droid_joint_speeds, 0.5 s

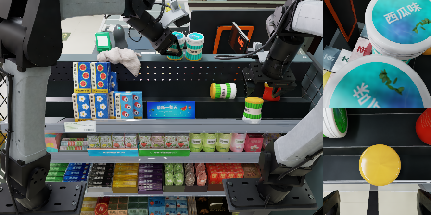R joints -7 77 59 -64 -1 -6, 244 -307 121, 13 0 -99, -3 -100 -1, 79. L joints -33 116 100 -35 26 30, 402 -70 178, 24 -68 -70, -95 -31 -2, 49. Camera -244 -3 551, 71 -3 -70, -3 -100 1

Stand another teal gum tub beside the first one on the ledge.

[0.00, 0.00, 0.00, 0.00, 0.00, 0.00, 0.21, 0.00, 0.00, 0.00, 0.01, 0.00, 0.00, 0.61]
